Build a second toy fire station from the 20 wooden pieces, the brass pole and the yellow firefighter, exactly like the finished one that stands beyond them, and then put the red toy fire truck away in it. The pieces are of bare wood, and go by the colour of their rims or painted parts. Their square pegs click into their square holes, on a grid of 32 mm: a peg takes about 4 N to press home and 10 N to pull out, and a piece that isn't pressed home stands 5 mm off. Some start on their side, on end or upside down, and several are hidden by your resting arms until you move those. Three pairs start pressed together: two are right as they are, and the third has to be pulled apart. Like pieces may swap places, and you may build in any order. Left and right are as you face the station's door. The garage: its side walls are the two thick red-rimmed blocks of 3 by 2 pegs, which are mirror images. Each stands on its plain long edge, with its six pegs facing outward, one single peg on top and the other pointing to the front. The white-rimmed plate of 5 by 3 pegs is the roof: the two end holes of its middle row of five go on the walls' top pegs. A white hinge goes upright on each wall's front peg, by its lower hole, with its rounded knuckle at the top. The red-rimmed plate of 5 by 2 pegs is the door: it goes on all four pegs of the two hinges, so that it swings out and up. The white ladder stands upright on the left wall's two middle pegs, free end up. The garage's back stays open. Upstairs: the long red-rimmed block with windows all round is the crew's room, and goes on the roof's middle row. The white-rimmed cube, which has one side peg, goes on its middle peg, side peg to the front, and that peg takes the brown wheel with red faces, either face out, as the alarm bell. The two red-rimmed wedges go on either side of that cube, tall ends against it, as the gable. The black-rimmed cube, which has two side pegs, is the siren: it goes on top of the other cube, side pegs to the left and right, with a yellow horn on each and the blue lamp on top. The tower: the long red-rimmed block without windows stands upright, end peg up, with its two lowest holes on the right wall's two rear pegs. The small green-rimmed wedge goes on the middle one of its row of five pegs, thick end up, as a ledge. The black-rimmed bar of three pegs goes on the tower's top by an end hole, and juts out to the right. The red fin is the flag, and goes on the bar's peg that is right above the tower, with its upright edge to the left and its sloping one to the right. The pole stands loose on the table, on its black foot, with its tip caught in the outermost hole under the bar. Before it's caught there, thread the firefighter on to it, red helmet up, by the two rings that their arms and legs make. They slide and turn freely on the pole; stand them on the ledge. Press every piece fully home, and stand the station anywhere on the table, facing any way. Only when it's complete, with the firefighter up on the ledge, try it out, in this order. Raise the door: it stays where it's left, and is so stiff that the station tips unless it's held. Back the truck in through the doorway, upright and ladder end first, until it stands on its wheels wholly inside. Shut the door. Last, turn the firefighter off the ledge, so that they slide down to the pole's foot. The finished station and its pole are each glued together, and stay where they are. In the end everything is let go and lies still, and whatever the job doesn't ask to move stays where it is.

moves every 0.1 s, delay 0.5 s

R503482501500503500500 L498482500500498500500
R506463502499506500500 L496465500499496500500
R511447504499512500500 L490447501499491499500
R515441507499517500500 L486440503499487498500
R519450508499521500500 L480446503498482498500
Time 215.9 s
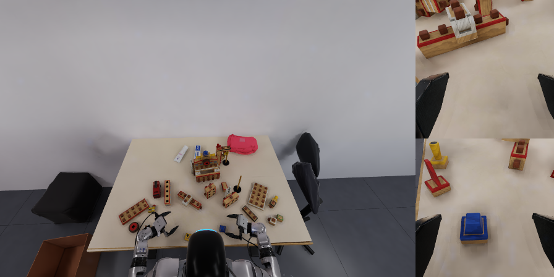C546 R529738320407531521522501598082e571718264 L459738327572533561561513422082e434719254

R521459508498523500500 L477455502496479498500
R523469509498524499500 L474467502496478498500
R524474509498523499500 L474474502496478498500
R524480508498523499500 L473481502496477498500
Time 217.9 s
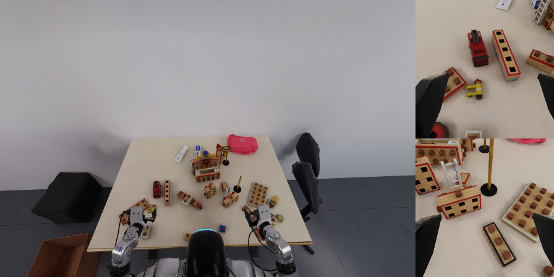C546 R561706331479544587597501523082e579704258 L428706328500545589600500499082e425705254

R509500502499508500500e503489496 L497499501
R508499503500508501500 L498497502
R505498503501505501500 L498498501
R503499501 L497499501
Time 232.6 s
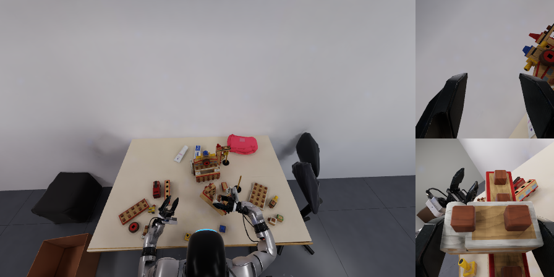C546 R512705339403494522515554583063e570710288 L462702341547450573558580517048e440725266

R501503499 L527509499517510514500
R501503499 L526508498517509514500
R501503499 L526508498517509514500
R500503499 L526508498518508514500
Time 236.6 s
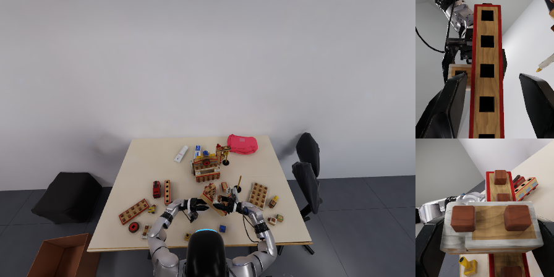C546 R512706339402495522515555582063e570710287 L507719337598484493515556581048e446711300

L501498500
L501498500
hold
hold
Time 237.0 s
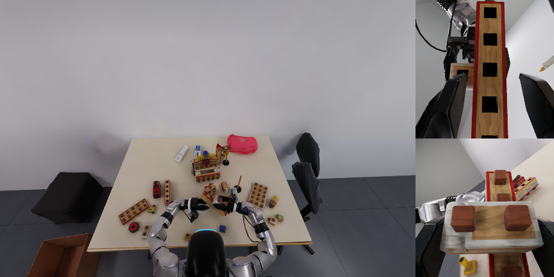C546 R512706339402495522515555582063e570710287 L507718337598483492516556581048e447711301

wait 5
L508499499
L515497498
L514497498
L512497498
L511498499
L511497498e501495504
L507498499e500493504
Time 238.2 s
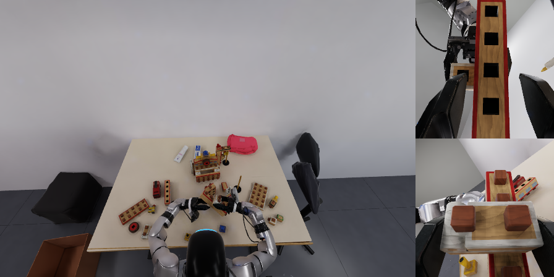C546 R512706339402495522515555582063e570710287 L508717337598482492517555582048e447711301

L506498499
L507500500
L507499500
L507498499
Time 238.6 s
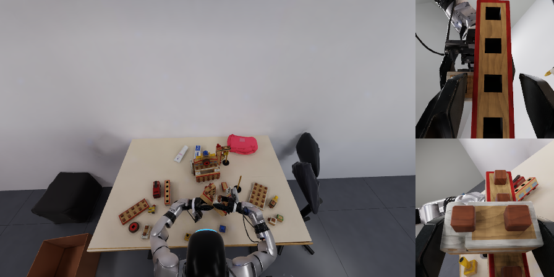C546 R512706339402495522515555582063e570710287 L513716337598482492517555582048e449711302

L506498499
L504498500
L502499500
L501499500501500500460
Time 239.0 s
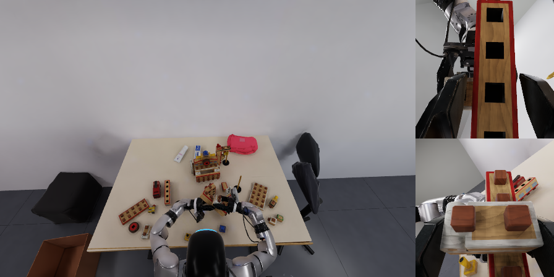C546 R512706339402495522515555582063e570710287 L515716336598483491517556581048e449710303

L500500501501499500460
L500500501501499500466
L500500500501500500469
L500500500501500500469
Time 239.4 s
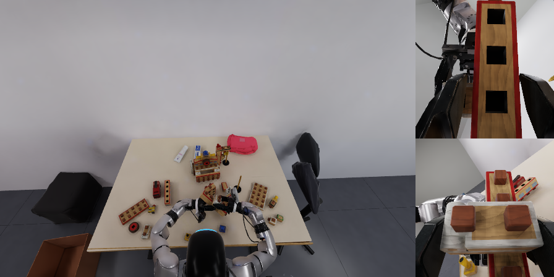C546 R512706339402495522515555582063e570710287 L517715336598483491517556581048e450710303

L500500500501500500469
hold
hold
hold
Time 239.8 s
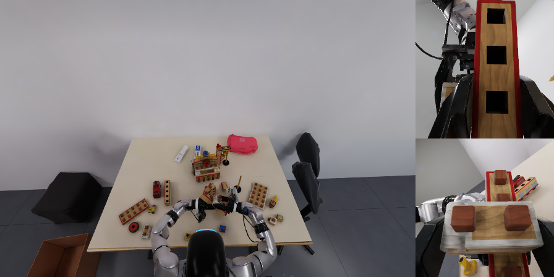C546 R512706339402495522515555582063e570710287 L517715336598483491517555582032e450710303

hold
R503490505504502502490 L498510499498500504490
R506481509507504504490 L495521497496500507490
R510472513510506506490 L492530495495500510490
R512465516513507507490 L490537495494500512490
R512465516514507507490 L490537494493500512490
R504483505506502503490 L496518496495500505490
R502499503 L499503500
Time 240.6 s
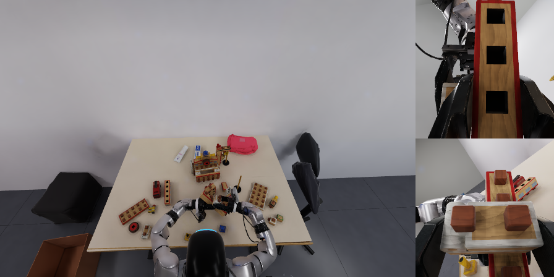C546 R512706339402495522515555582063e570710287 L518715336598483491517555582032e450710303

R500505499497499499490 L499497500501500498490
R498511497494498498490 L499491500502500496490
R497514495493497497490 L499488500503500495490
R498511496494498498490 L499491500502499496490
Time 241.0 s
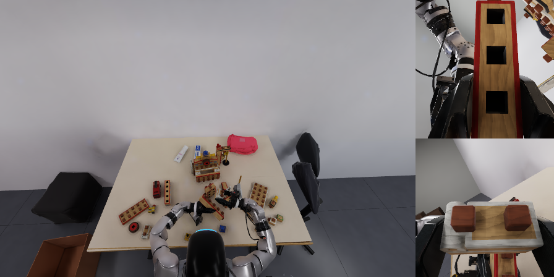C546 R515697343404486526517545588063e570709288 L515725335599493492511561579032e449711302

R498509496495498498490 L498492501501499496490
R498509496495498498490 L498492501501499496490e497496501
R498510496495498498490 L498491501501499495490e497495502
R498510496495498498490 L499491500501500495490
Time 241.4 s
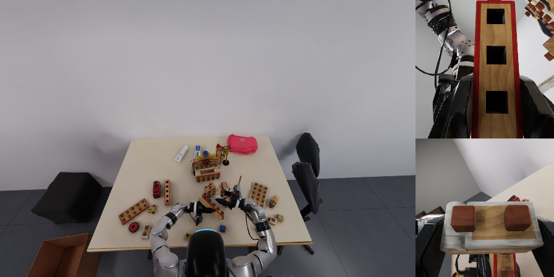C546 R515698342404487525517547587063e570709288 L515724334599491491512559579032e449711302

R498509496495498498490 L500491499501500495490
R498508497496498499490 L499493500501499496490
R499505498497499499490 L499495500
R500503499 L498497501
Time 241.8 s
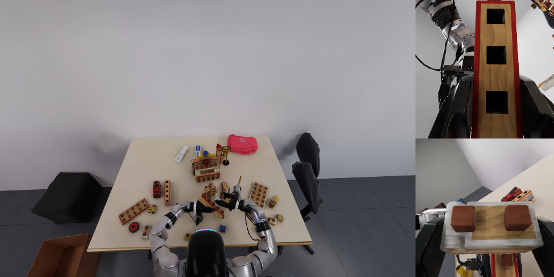C546 R515701341403491524516550585063e570709288 L515722335599488492514557581032e448711302

R500503500 L498498502
R500502500 L498498502
R500502500 L499498502
R500502500 L499498501
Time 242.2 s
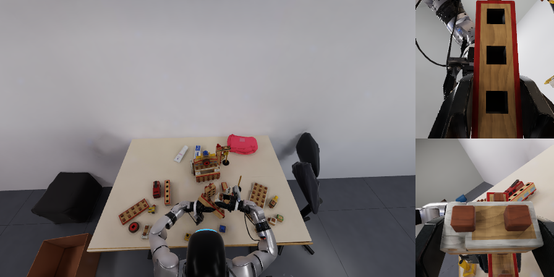C546 R514703340403494522515553583063e570709288 L515719334598484491517555582032e448710302

R500502500 L499498501
R500502500 L499498501
L498498502
L498499502
L498499502
L498499502
L498499502
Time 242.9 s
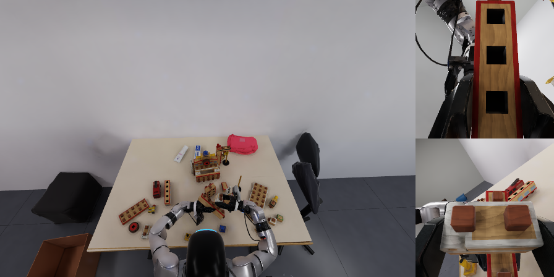C546 R514704340403494522515554583063e570709288 L515719334598483491517554582032e448710302

R510498503502501496490 L488496506496495496490
R520497505504502491490 L479494509492490493490
R525509503507502485490 L474490513489487490490
R525523499508503483490 L476486516488485488490
R523533495509503482490 L476485518488485488490
R521536493510503482490 L475487518488485488490
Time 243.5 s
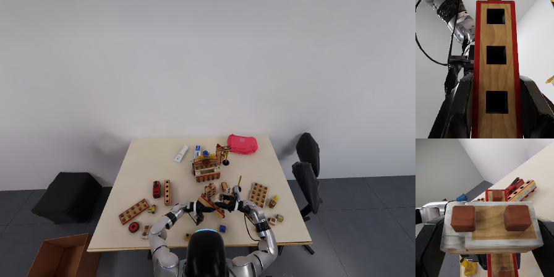C546 R514704340403495522516554582063e571708288 L514719334598483492516555582032e447710302

R513525495509501486490 L482490513491490491490
R513525495509501486490 L481491513491490492490
R515528494509502485490 L478492514490489491490
R514526494507502487490 L480494512492490492490
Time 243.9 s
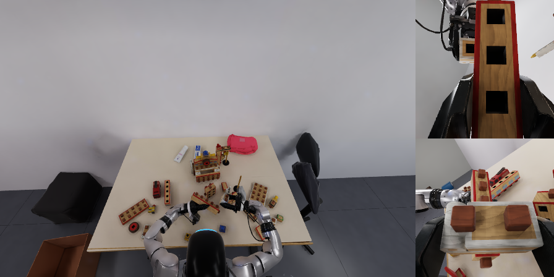C546 R523709340404509525527546585063e574704285 L506716339595472511510564577032e442712297

R514526495508502486490 L479494512491490492490
R516529496509502485490 L476494514490489491490
R514526496508501486490 L478495511491491492490
R513527497508501486490 L477495511491491491490
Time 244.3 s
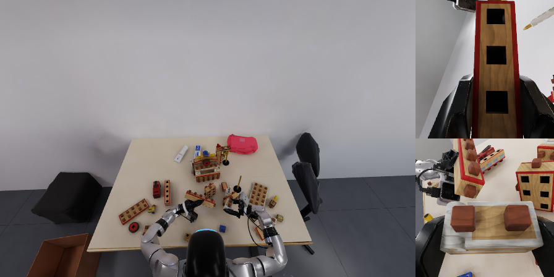C546 R529719337407523529535534587063e576705280 L498714344589464528507571570032e439712294

R515532497508502485490 L473496511490489491490
R513529497507502487490 L476497509492491492490
R508527499506501490490 L473497509491490491490
R506529500505501491490 L467498511489488490490
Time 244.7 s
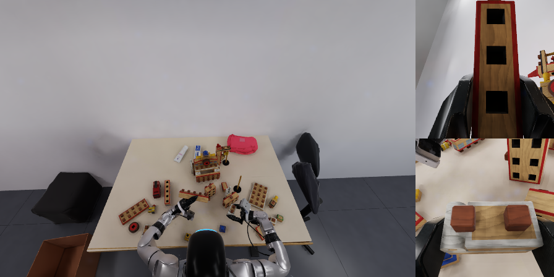C546 R533729335412534533542523588063e577705275 L491712348582461542505578563032e437713291

R504526499503501493490 L460499510486486488490
R503519499502500495490 L459498509486486487490
R501512499 L458498508486487486490
R501510499 L458499507487487486490
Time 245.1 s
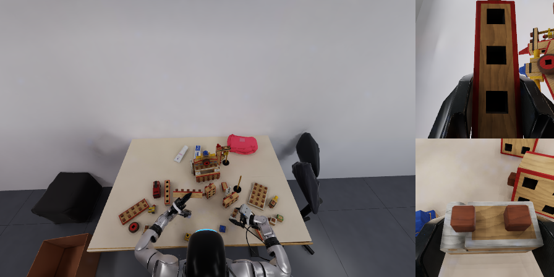C546 R538739334419544538546508588063e577707272 L482711352570458557506584554032e435713287

R501506499 L472498504492492490490
R500504500 L472499501492492490490
R499503500 L467501500490491489490
R499503499 L474501499492493491490
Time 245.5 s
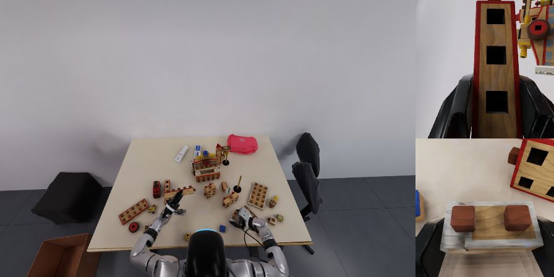C546 R539746333422548541547503588063e576710271 L468712356553460575510591541032e432712282

R500503499 L473499498492493490490
R500502499 L468500496490492487490
R499502499 L474500497492494490490
R499502499 L474497496492494489490
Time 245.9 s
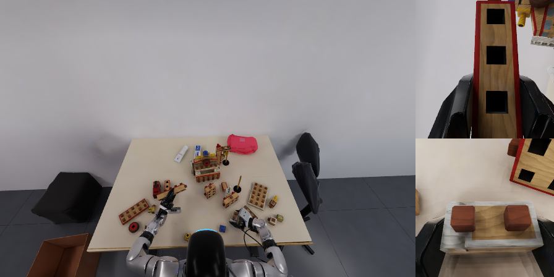C546 R539748334423548541548502588063e576711271 L456713357538464585518593531032e429711278

R499502499 L470499494490493487490
R499502499 L463500490488492484490e493489480
R499502499 L464496489489492481490e494488481
R499502499 L468493488489494481490
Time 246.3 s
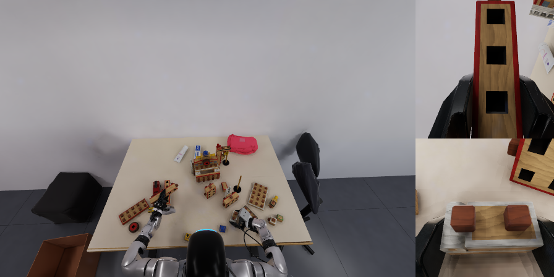C546 R539748334423548541548502588063e575711271 L445714356524471593527594523032e427708274

R499502499 L471489488490495480490
R499502499 L477487487491497479490
R499502499 L481486487492498478490
L489483488493500478490
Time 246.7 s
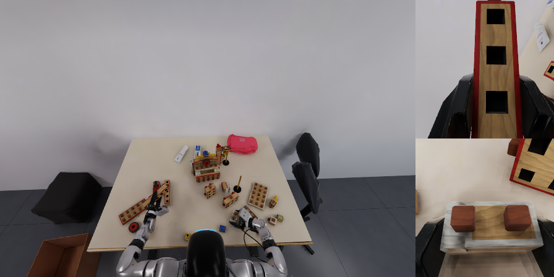C546 R539748334423548541548502588063e575711271 L433715353510481598541590514032e425704269

L494479489494502477490
L502476491495505477490
L507475493496506477490
L514473495497508478490
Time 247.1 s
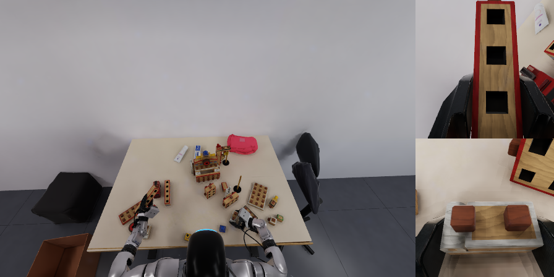C546 R539748334423548541547501588063e575711272 L422714348499494600560580505032e423697263

L519472497498510478490
L523476497497511479490e501498490
L525479497497511480490
L528482496496512480490
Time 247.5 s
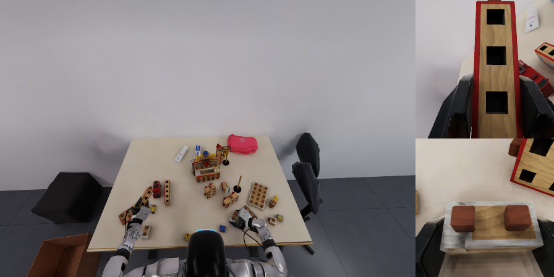C546 R539749334423548541547501588063e575711272 L419711343500506600579561496032e422689258

L527487496495512482490
L519491497497508487490
L516493497498507490490
L515496497498506491490
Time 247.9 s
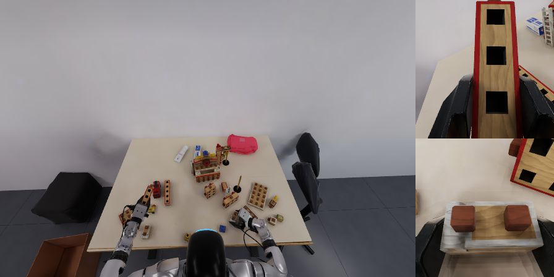C546 R539749334423548541547501588063e575711272 L424705342511509599591540486032e422686255

L514496497498506491490
L511497498498505493490
L507497499499504496490
L507499499499503496490
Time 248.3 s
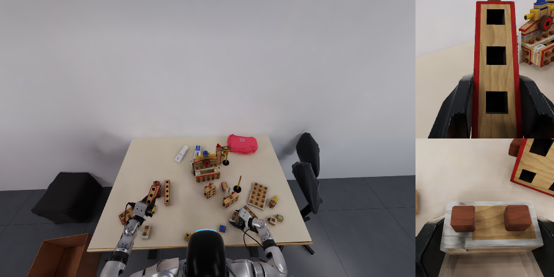C546 R539749334423548541547500588063e575711272 L434700341526509596595518473032e422685254

L508500499500503496490
L509502498499504495490
L509503498499504495490
L506502498499503497490
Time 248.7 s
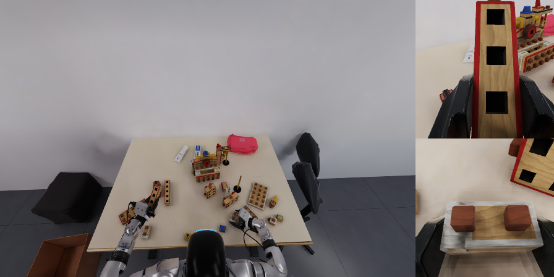C546 R539749334423548541547500588063e575711272 L438699340533509594594507467032e422685254

L504501499
hold
hold
hold
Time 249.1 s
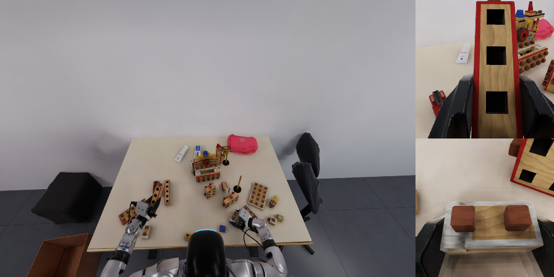C546 R539749334423548541547500588063e575711272 L441699340536508593593501464032e422686254

hold
hold
hold
R500500499499500500519 L498508503497496498490
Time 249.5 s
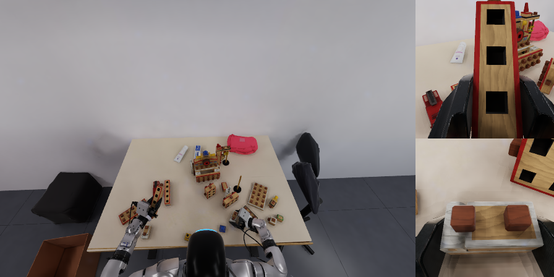C546 R539749334423548541547500588063e575711272 L442699340538508592592499462032e422686255

R500500499499500500519 L496516506494491495490
R504497498500500501515 L495525507490486493490
R509492500 L495530506487483492490
R514490498 L496533503485483493490
R516487497 L497534500483483494490
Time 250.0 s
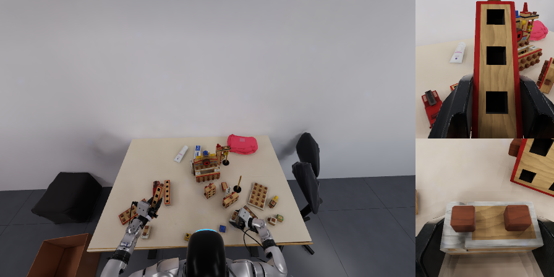C546 R539749334423548541547501588064e575711271 L442700340538508592592499462032e422685255

R518483497503501500500 L498536495482483496490
R519480497504500500500 L498537492481484497490
R512481501505500501500 L499536488481485499490e499503507
R506484505505500501500 L498536484480486501490e499506506
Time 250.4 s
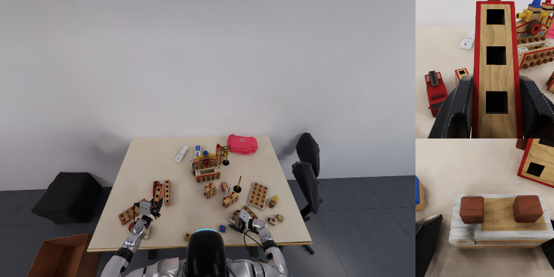C546 R539750332422549539546503589080e576711271 L441707342524516596597489478032e422685258

R503488506505501501500 L499539478478487503490
R502490506504500501500 L499539475478488505490
R502490506505500501500 L500537473479490506490
R502490507504500500500 L499537472480492506490
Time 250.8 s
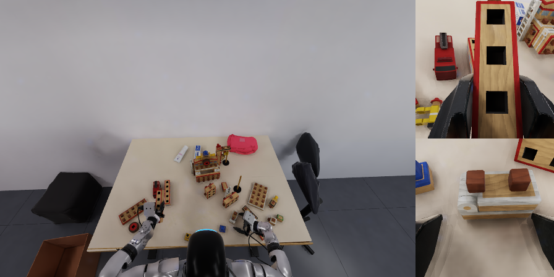C546 R545748328423551538547505588080e578708268 L440719341506535593598482500032e422683262

R502491506504501500500 L499531476484494505490e499518498
R502491506504501500500 L499526483489496504490e500522497
R502491506504500501500 L500523488493499504490
R502491506504500501500 L499518493496500505490
